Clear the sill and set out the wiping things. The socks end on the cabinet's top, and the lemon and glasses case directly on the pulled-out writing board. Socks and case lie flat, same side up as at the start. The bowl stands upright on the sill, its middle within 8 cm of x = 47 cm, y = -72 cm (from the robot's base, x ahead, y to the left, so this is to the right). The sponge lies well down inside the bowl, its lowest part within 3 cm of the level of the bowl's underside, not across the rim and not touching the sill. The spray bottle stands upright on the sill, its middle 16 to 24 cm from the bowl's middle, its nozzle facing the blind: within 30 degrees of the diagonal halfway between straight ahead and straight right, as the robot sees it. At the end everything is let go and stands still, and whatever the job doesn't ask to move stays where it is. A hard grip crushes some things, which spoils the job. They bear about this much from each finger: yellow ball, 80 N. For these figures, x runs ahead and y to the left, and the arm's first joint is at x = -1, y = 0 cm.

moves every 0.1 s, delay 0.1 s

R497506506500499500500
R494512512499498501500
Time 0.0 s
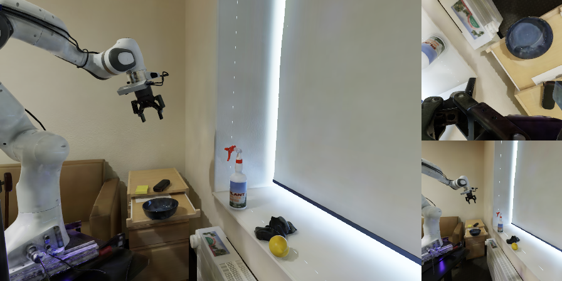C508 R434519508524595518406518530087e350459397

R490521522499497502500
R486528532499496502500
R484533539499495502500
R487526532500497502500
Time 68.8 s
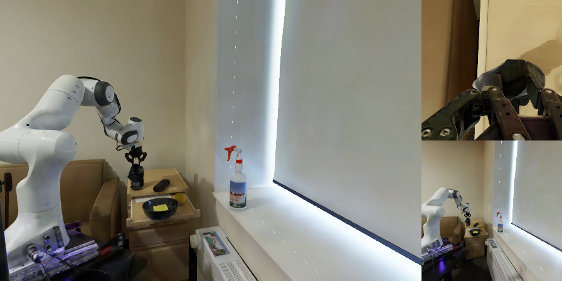C508 R375598623484588545595501531035e370489491

R496540538
R496544536
R496546535
R496548534
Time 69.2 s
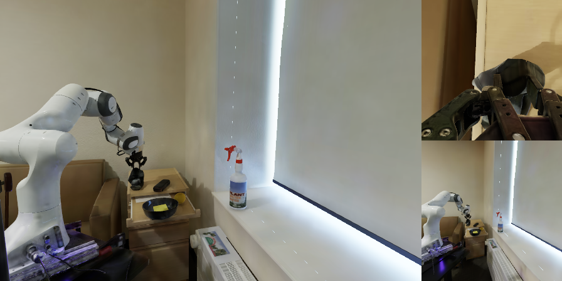C508 R373607630484588545595501531035e369501498

R497543531
R497542526
R498538521
R499534518
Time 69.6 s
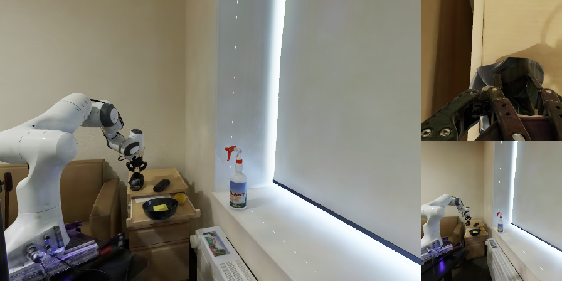C508 R372617636484588545595501531035e368512502

R499530516
R499526514
R500522511
R500523508
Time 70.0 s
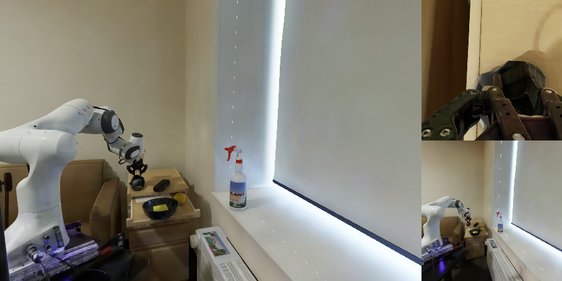C508 R371622640484587546595501531035e368519504

R501525506
R501527505498500498490
R502530504498500497490
R502530503498500497490
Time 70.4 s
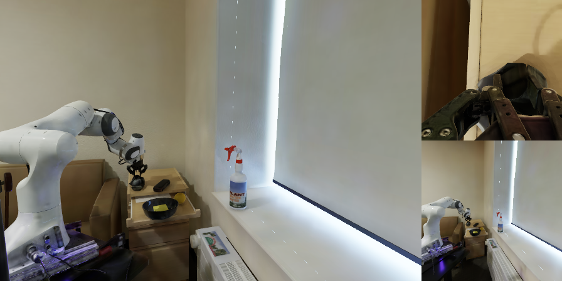C508 R370622641483587546595502531035e368522505

R503529502498500497525
R503528500497500497525
R503527499497500497525
R502521502498500497516
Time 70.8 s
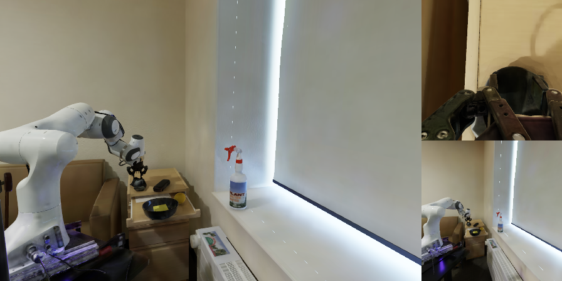C508 R371625641484588545595502531050e368525505

R500515504
R499509506
R498504507
R499498506
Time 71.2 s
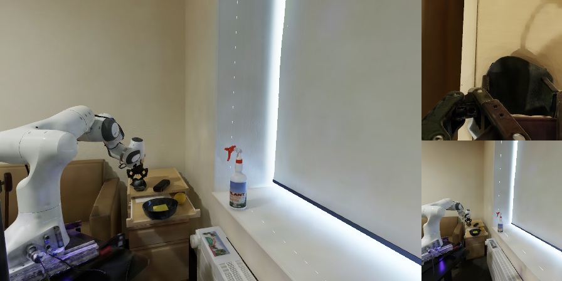C508 R371631640485589543595501531059e367528505

R500496504
R502496501
R502497500
R502498499
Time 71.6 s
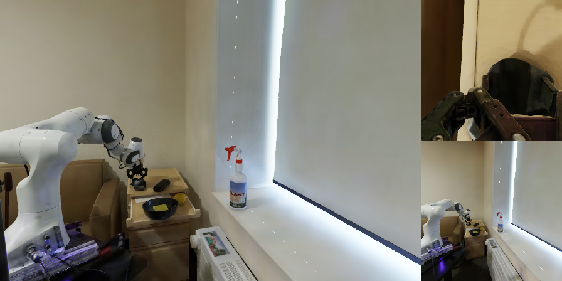C508 R371630642486589544595500531059e367530506

R501499499
hold
hold
hold
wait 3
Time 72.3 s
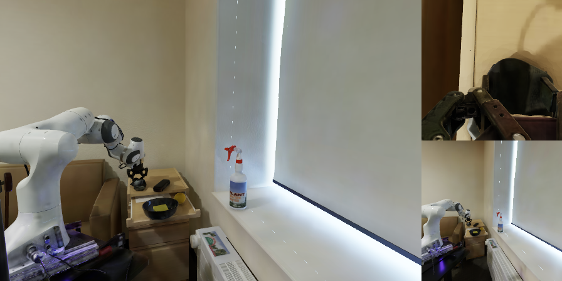C508 R371630642486589544595500531059e367530506

hold
hold
hold
hold
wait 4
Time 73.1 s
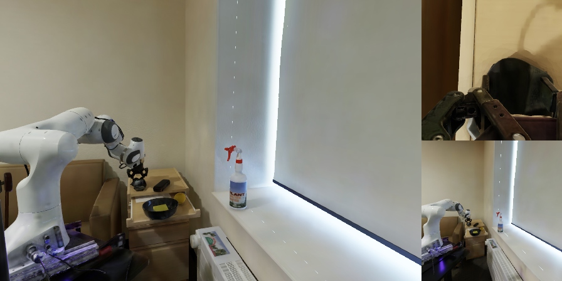C508 R371630642486589544595500531059e367530506

hold
hold
hold
hold
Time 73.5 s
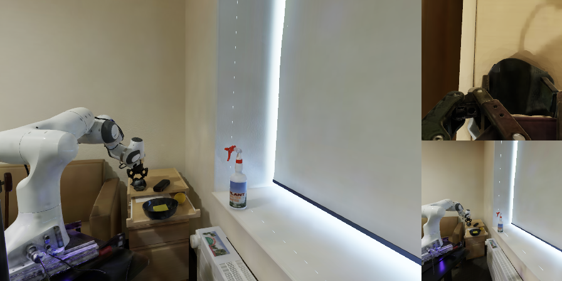C508 R371630642486589544595500531059e367530506

hold
hold
hold
hold
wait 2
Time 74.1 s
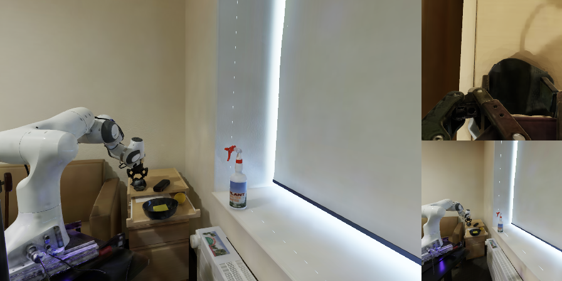C508 R371630642486589544595500531059e367530505

hold
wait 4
R500492500
R500484500
R502464497500499500500
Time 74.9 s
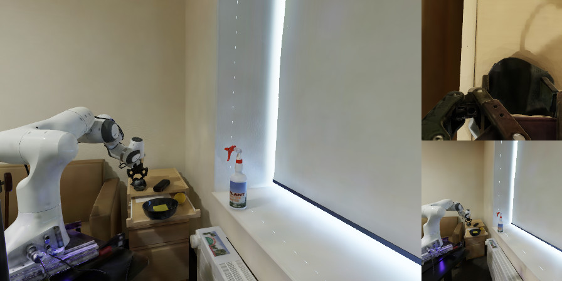C508 R371629642486589544595500531059e367529505

R503447494500498500500
R510448481499493498500
R516456469497488497500
R520468459496485496500
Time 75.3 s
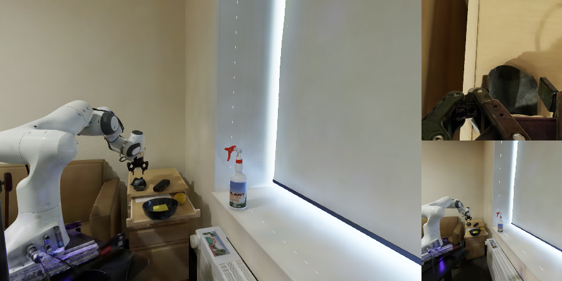C508 R372616642485588545594499534059e368519504

R523481453496484495500
R524490451496483495500
R523494453497483495500
R523497454497483494500
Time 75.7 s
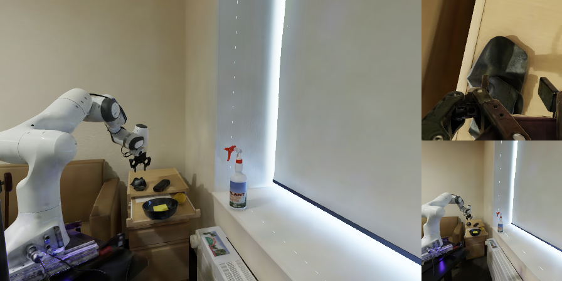C508 R379610630483591539587496549059e372504499

R524497455498483494500
R523497457499484494500
R524496457499484495528
R526496457500484494528
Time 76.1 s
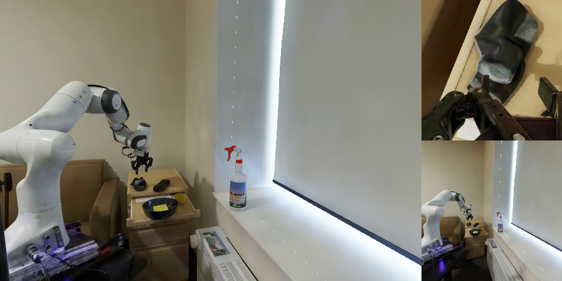C508 R386609617482593533577493563060e376495494

R527496459500484494527
R528496459501484494514
R529496460501484494500
R529496461502484494500
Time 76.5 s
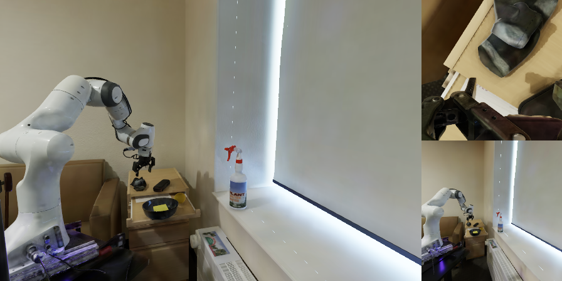C508 R393609604481594528564490576087e380488488

R530497461502485494500
R531497461503485494500
R532497461504485493500
R532497462504485493500
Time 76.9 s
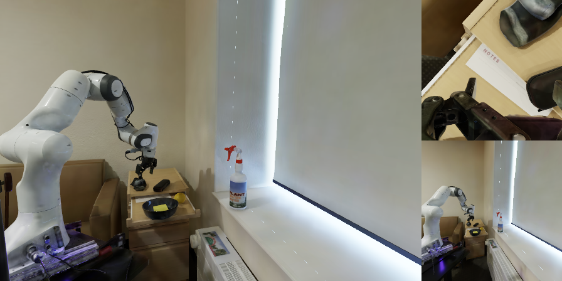C508 R400610591481595524549488586087e384482482

R532497462504485493500
R532497462504485493500
R525497475504490495500
R526497475505490495500
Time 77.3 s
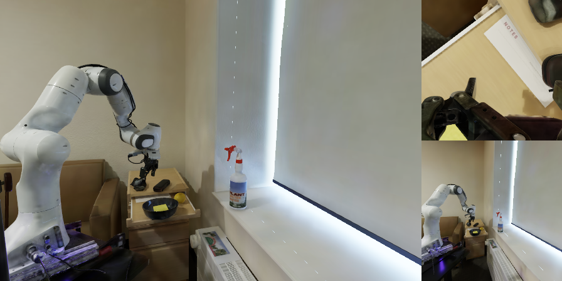C508 R407610578482596523533484593087e387477477

R527497474505489495500
R531498470505487494500
R527497477505491495500
R528496476505491495500
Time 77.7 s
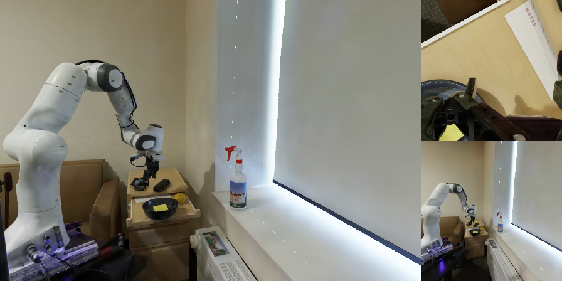C508 R413611568482596522519481596087e389474472

R529496474506489495500
R531496470506487494500
R527496478505492496500
R528495476506492496500
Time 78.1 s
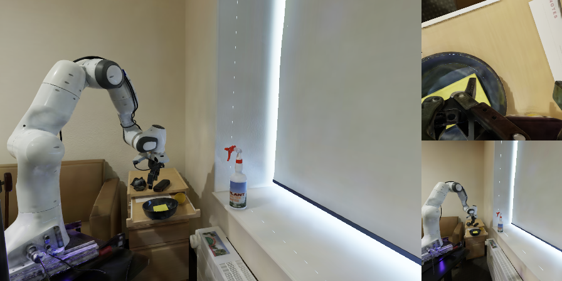C508 R419612559483596522505479598087e392472467

R529495476506490496500
R531496472507488495500
R527495479506493496500
R528495478507493497500
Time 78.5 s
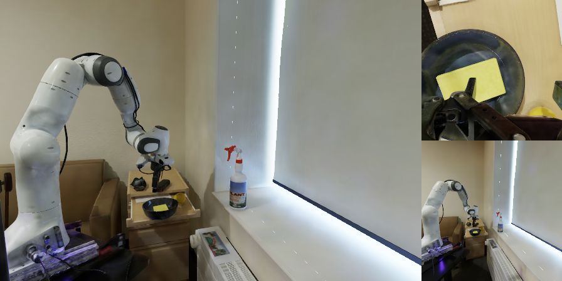C508 R426613549483596522491476597087e394470462

R528495476508491497500
R531495472508489496500
R528495479507493496500
R529495478507493496500
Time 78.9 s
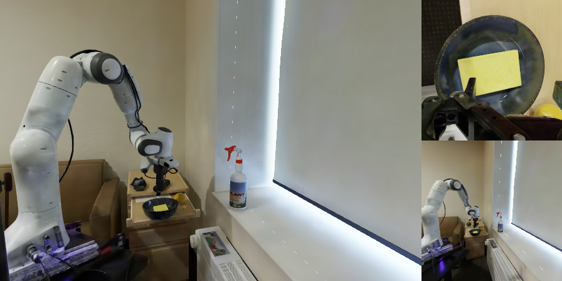C508 R431613539482596523477473594087e397469457

R530495477508492496500
R532495473508489496500
R529495480507493497500
R528495480507494497500
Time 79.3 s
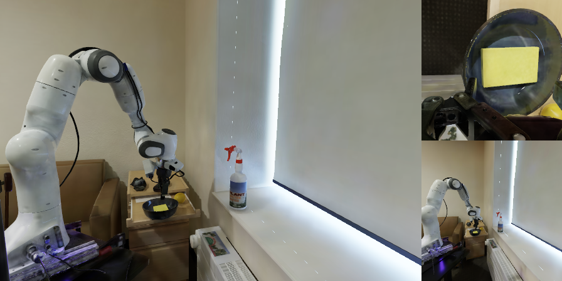C508 R437614529481595525465470589087e399468452

R525494484507494498500
R523494485506494498500
R522493487506496498500
R520493490505497499500
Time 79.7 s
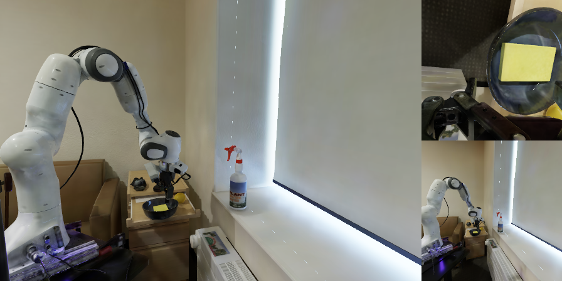C508 R443615522481595526456468583087e402468448

R517492493505498499500
R516492496505499500500
R515492498505500500500
R515492498504500500500
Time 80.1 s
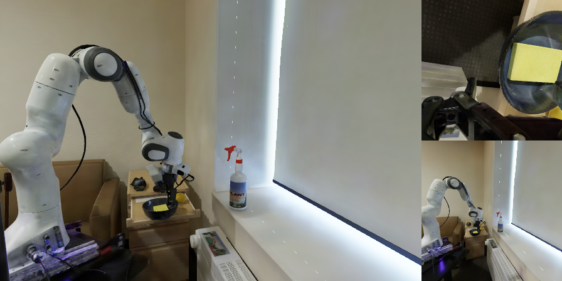C508 R445615518480594527451466580087e403467446

R515492498504500499500
R515492498504500499500
R514492500504501499500
R513492502504502500500
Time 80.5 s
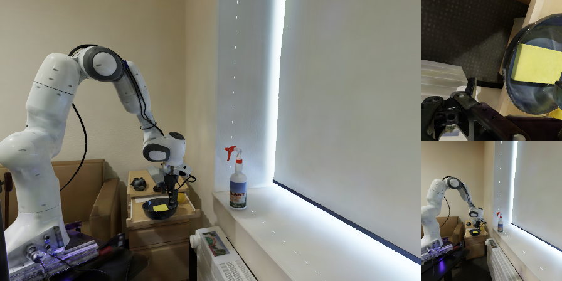C508 R447616515479594527448466578087e404467445

R512491504503503500500
R511491506503503500500
R511491506503504500500
R511491506503504500500
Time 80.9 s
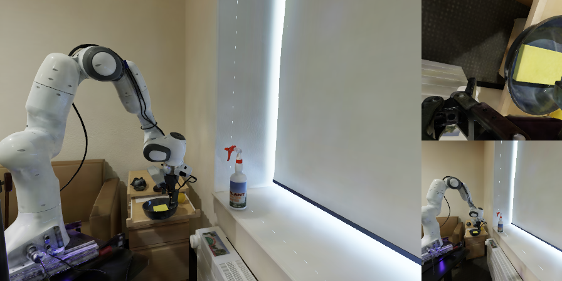C508 R447616514479594528447465578087e404467444

R511492506503503500500
R509495505502502500500
R506498504
R503501502
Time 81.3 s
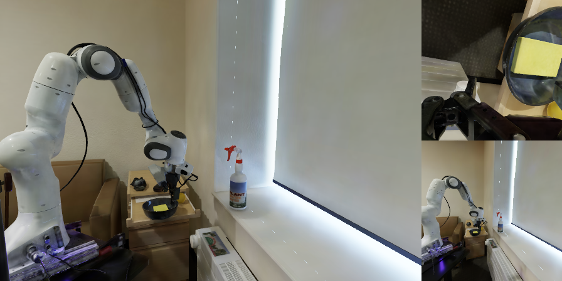C508 R449613516480593530449464578087e403467444

R501502501
R500503500
R500503500
R500503500
R500503500
R500503500
R500503501
R500503501
R500503501
R499509502500500500483
